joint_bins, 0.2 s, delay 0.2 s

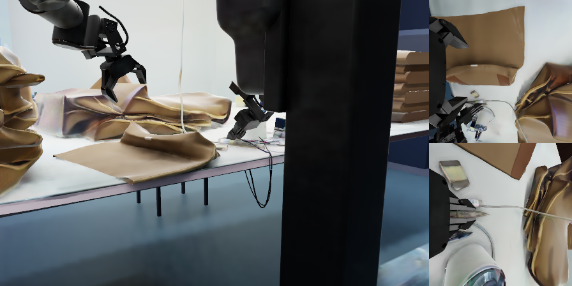R joints 1 -52 51 -127 -62 22 -52, 302 -132 20, 65 15 -74, 22 -98 0, 18. L joints -44 80 -56 -118 156 42 51, 331 228 181, 8 -42 -90, 16 -89 43, 106. Camera -819 735 284, 80 -56 -19, -58 -82 0

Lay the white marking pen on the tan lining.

125 121 123 110 115 138 118 0 128 128 128 128 128 128 128 255
